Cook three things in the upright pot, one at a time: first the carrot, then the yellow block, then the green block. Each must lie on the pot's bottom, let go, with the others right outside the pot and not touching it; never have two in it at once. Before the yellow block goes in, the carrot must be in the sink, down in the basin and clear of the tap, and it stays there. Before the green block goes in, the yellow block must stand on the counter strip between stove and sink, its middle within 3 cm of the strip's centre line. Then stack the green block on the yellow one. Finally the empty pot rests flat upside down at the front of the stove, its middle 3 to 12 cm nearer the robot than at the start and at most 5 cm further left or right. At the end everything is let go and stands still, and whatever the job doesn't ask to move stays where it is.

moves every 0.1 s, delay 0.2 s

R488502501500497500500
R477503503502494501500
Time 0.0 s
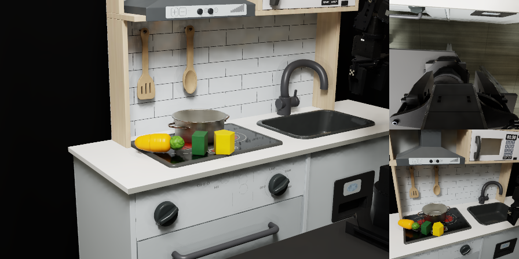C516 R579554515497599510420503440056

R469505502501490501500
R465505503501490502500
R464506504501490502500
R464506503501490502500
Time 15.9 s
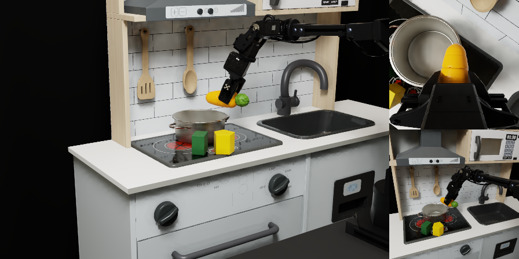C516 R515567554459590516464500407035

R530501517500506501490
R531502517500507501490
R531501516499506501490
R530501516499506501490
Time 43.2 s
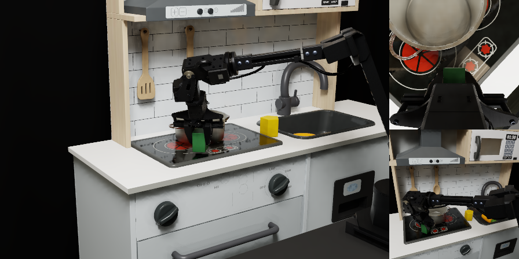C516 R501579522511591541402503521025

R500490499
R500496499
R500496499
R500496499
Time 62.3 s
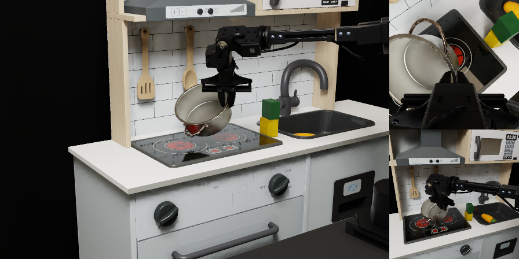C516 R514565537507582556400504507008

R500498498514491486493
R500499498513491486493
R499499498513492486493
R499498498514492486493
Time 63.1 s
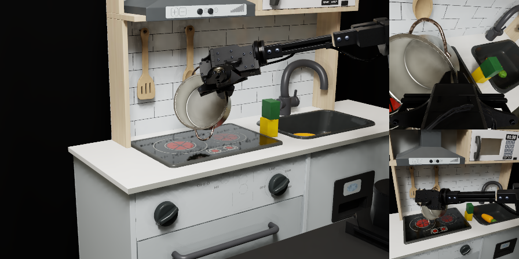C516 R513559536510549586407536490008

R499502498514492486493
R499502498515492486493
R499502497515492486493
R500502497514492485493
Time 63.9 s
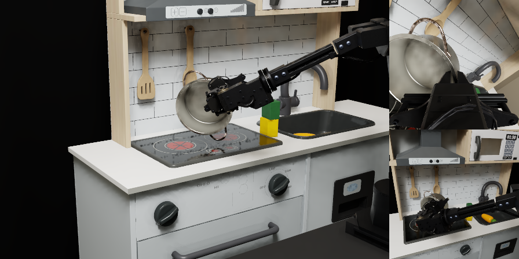C516 R512557534496505600429570493008

R500506497515493486493
R500506497515493486493
R500505497515492486493
R501505498515493486493
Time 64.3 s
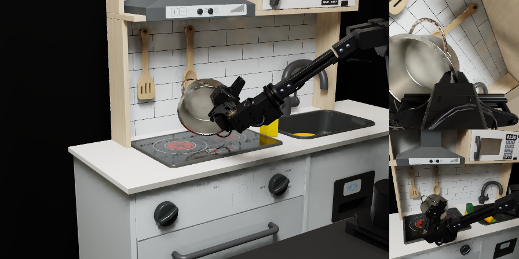C516 R511558533485488598440580500008

R501506500515493486493
R501506500515493486493
R503508501514494486493
R503508501515495486493
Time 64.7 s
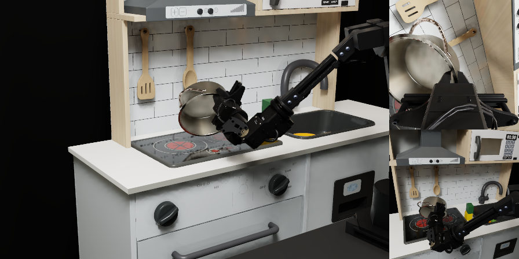C516 R510558530467472590453588511008

R502510500514495487493
R502511500513495488493
R503509502510497490493
R503509502509497491493
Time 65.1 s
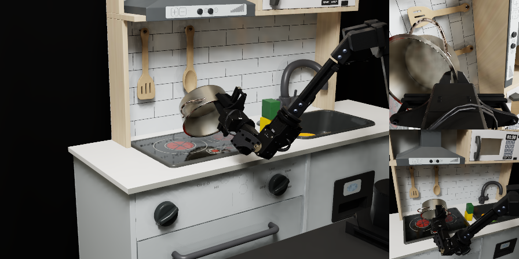C516 R509560529453461579465591524008

R503510501511496490493
R503508501507498493493
R503506504502501496493
R502504502
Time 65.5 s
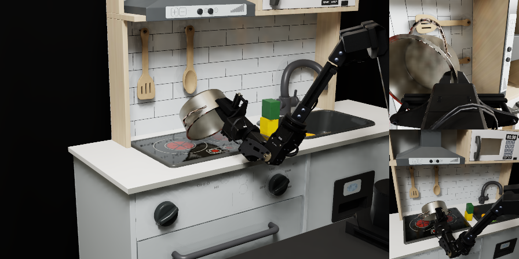C516 R510563528443456570472590534008

R502503502
R502503502
R502503502
R501503501
R501503501
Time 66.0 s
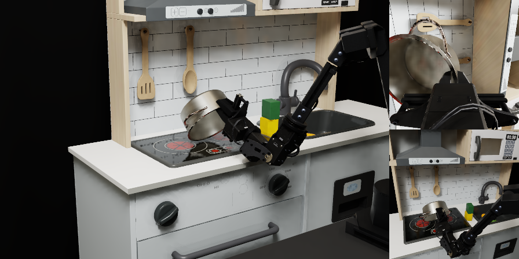C516 R510563529443456570474590535008

R501502501
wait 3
R501502498498501498514
R502502496496501497500
R503506493491500494505
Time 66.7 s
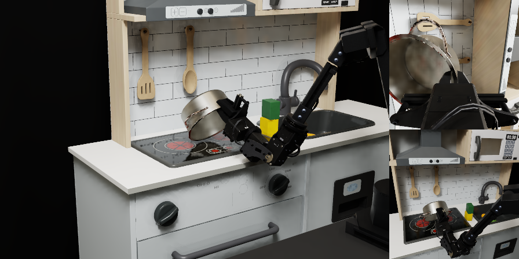C516 R510563529443456569475590536009

R504506491488499492500
R505508489487499491504
R505510488486499491500
R504513488485498489505
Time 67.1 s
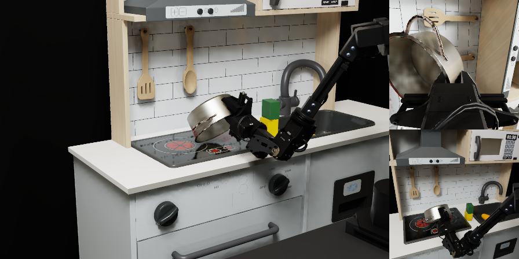C516 R513563527442469575483595526021

R505512490486499490500
R506512491486500490500
R506514491485499489500
R506515491485499489504
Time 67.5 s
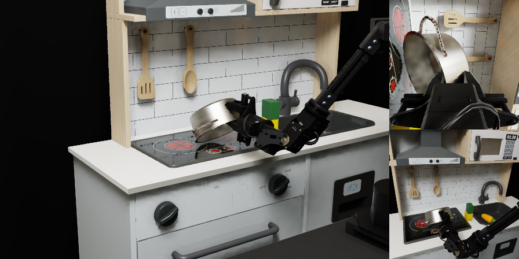C516 R515567524439490578497599510028

R506516491484500489500
R505514491485500490500
R503506491486499492500
R502503491486499493500
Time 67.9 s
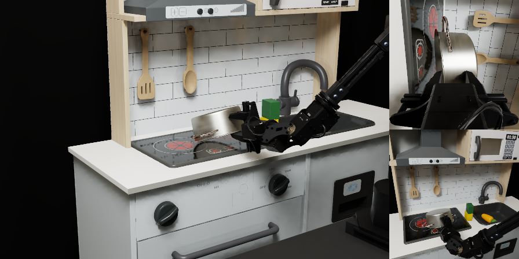C516 R517574522440515579514599492032

R501501492486499494500
R500499494486499494500
R500498496486500495500
R504487489492500499500
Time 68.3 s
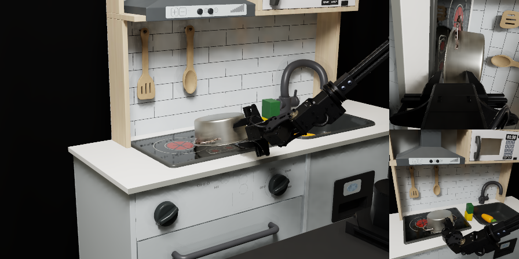C516 R520578520445539574530592475032

R509478483497500502500
R510464478498499503524
R509453477498499504524
R505448481497498505513
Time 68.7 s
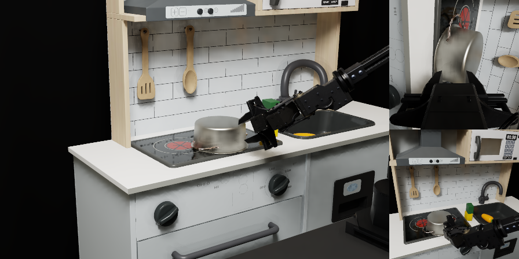C516 R524572515448549571537587467042

R503448485497498504500
R502459490498499504500
R501469492498499504500
R500485494498499502500
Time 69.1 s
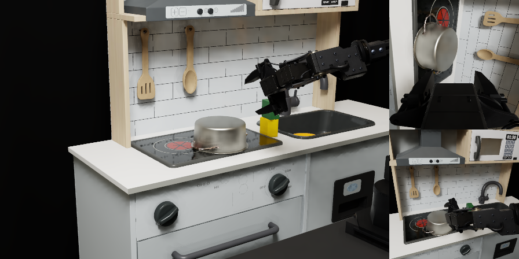C516 R526554511447547570535588467055

R498493494498498502500
R499498495
R499499496
R499499496
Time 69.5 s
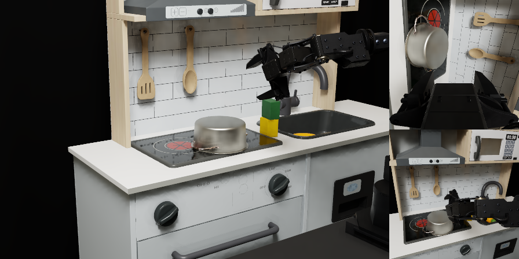C516 R526549510446547570534588467055

R499498496
R499498497
R499499498
hold
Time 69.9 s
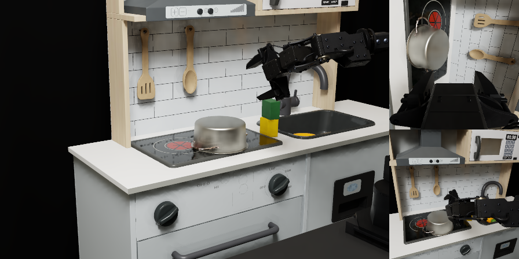C516 R526549510446547569534588467055

hold
hold
hold
hold
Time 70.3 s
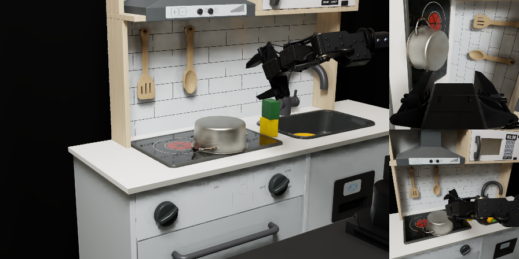C516 R526548509445547569534588466055

hold
hold
hold
hold
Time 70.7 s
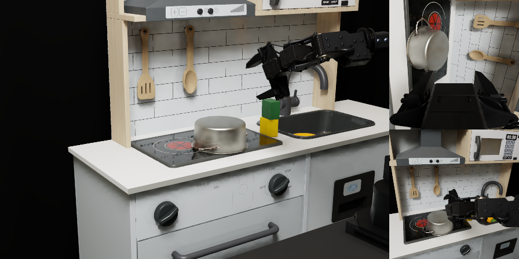C516 R526548509445547569534588466055

hold
hold
hold
hold
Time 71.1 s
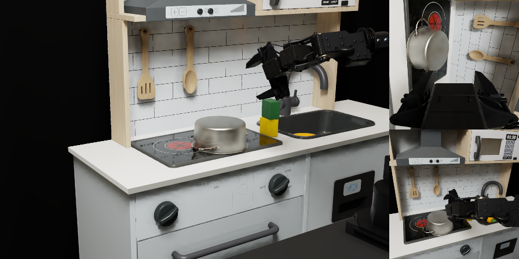C516 R526548509445547569533588466055

done
